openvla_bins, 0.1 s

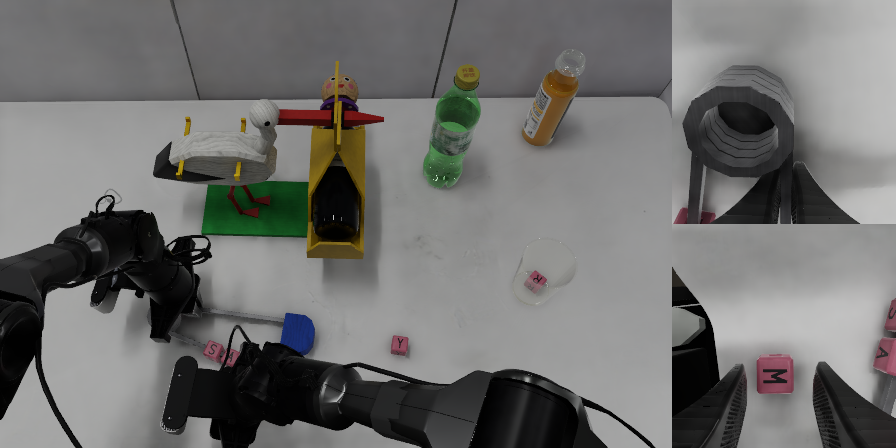R -140 239 815, -37 38 85, 11 -89 45, 35. L -205 119 909, 17 48 86, 14 -87 46, 6. Camera 879, 0 -46 -89

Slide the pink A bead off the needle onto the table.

128 113 135 129 130 144 91 128 128 128 128 128 128 0
